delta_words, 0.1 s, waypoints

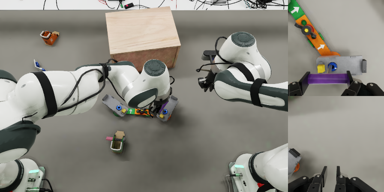R 312 854 408, 0 100 0, 100 0 2, 22. L 104 915 343, 17 99 -1, 58 -9 81, 72. Camera 1028, 2 92 40, 100 -2 0

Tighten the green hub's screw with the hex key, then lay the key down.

R near 1 ccw 1 L right 3 up 5 away 2 tipnear 1 ccw 1 close 40
